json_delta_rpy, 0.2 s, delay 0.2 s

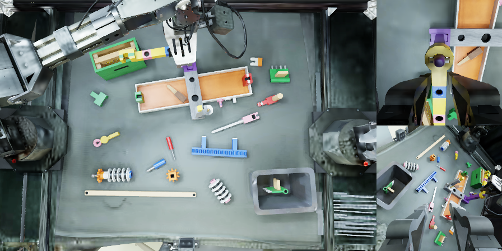R -9 -304 340, -3 70 -71, 72 51 47, 32. L 231 26 151, 0 1 -100, -98 -18 -1, 20. Camera -5 -7 717, 7 1 -100, 1 -100 0

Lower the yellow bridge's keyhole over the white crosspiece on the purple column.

{"right": {"position": {"x": -0.5, "y": 0.3, "z": 0.3}, "rotation": {"roll": -0.3, "pitch": 0.0, "yaw": 0.3}, "grip": 0.50}, "left": {"position": {"x": -0.9, "y": -0.8, "z": 0.7}, "rotation": {"roll": 0.0, "pitch": 0.0, "yaw": 0.4}, "grip": 0.00}}
